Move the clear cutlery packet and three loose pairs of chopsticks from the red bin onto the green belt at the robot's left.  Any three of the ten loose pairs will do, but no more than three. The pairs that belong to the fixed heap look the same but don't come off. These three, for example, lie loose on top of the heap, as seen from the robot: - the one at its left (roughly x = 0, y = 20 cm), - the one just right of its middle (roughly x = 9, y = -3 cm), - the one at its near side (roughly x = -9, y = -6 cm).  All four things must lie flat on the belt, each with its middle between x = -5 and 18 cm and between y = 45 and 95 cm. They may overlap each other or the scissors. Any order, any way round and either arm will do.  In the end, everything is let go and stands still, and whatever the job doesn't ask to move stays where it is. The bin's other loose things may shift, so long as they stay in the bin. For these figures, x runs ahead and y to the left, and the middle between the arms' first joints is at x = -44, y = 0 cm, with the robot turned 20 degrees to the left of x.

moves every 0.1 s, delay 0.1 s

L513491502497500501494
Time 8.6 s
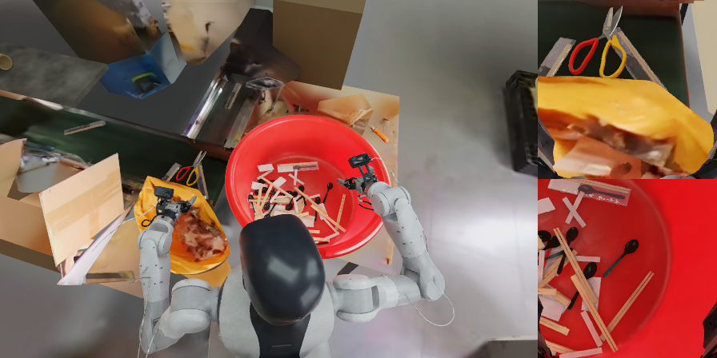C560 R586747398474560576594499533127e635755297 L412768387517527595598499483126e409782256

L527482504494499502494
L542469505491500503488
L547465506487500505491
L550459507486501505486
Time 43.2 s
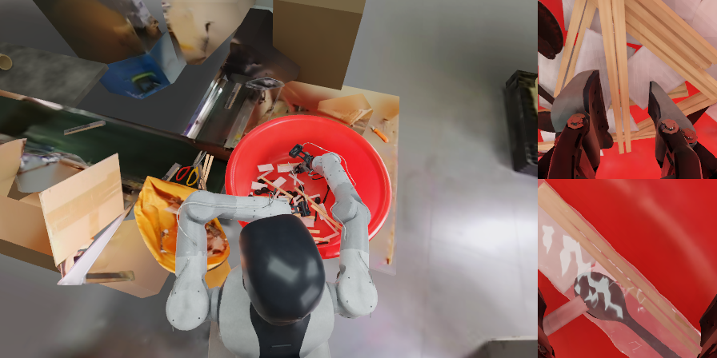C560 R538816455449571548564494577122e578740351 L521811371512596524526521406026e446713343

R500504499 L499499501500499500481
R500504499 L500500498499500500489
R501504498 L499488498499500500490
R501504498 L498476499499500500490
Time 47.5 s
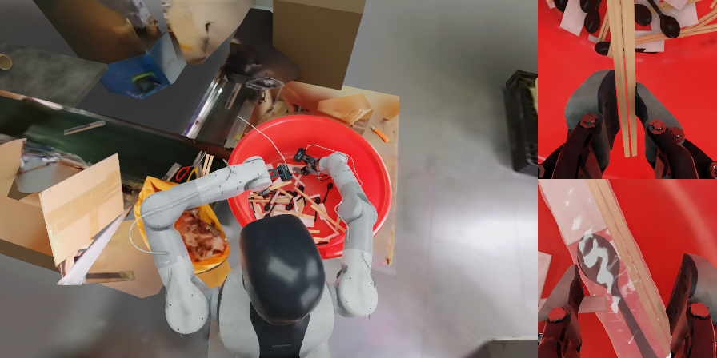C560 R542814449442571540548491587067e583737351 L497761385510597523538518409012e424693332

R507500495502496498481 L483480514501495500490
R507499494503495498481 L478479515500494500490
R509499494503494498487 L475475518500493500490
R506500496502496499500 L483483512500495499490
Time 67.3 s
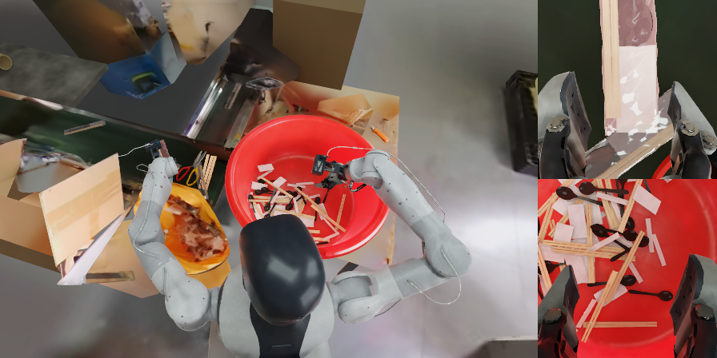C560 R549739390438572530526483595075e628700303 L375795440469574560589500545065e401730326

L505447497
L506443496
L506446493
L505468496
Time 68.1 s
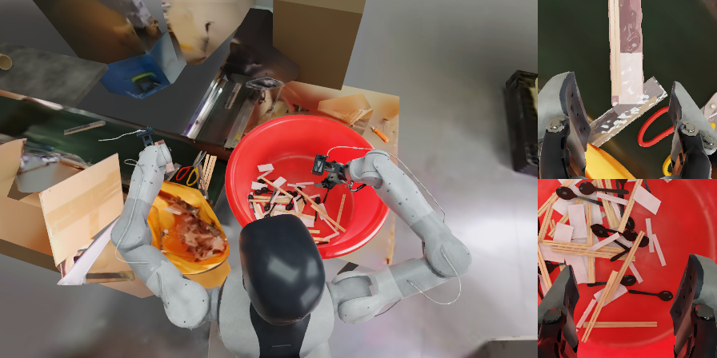C560 R549739390438572530526483595075e628700303 L378770437470573561589499545065e395720321

hold
hold
hold
hold
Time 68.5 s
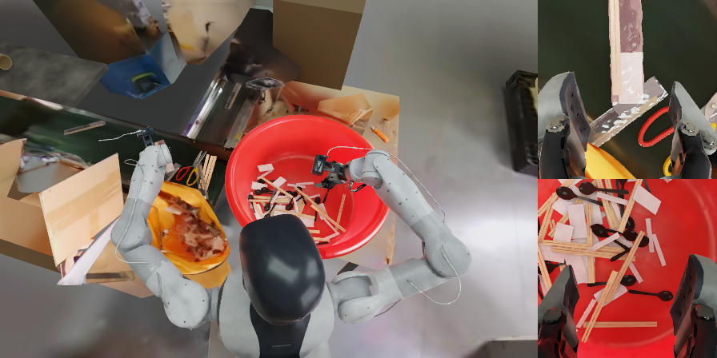C560 R549739390438572530526483595075e628700303 L378770437470573561589499545065e395720321

hold
hold
hold
hold
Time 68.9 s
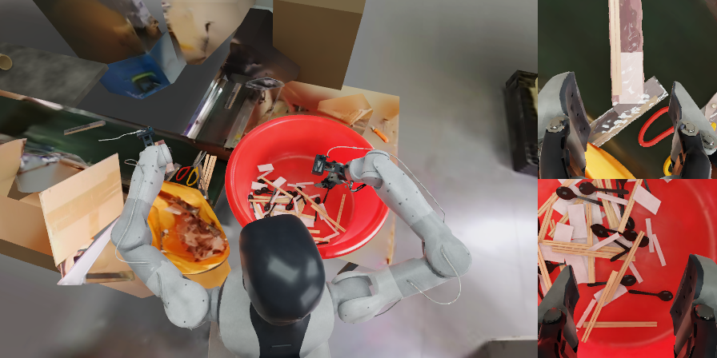C560 R549739390438572530526483595075e628700303 L378770437470573561589499545065e395720321

hold
hold
hold
hold
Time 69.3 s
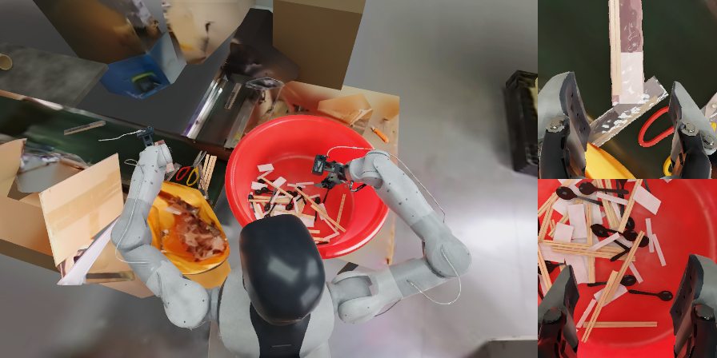C560 R549739390438572530526483595075e628700303 L378770437470573561589499545065e395720321

done
